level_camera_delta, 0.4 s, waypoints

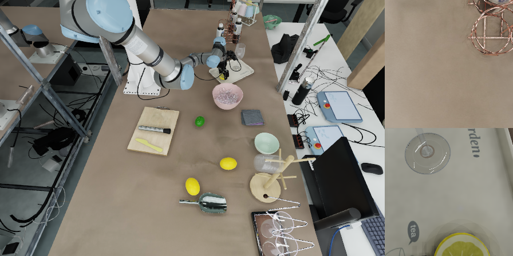R 223 1006 1194, 20 98 9, 42 0 -91, 78. L 139 814 1923, -7 100 4, 5 4 -100, 88. Camera 1026, -1 82 58, 100 1 0

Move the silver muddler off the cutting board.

R487460491500501500499
